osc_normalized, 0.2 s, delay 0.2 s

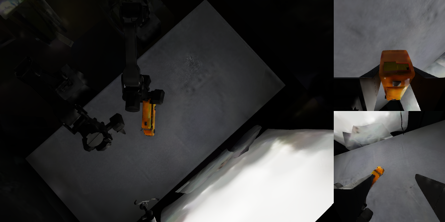R 396 -192 254, 58 16 -80, -10 -96 -26, 86. L 354 10 105, 39 5 -92, 70 64 33, 38. Camera 495 -3 1363, -4 4 -100, 65 76 0

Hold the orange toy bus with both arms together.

[0.040, 0.221, -0.205, 0.132, 0.302, -0.129, -1.00, 0.000, 0.000, 0.000, 0.000, 0.000, 0.000, 1.00]
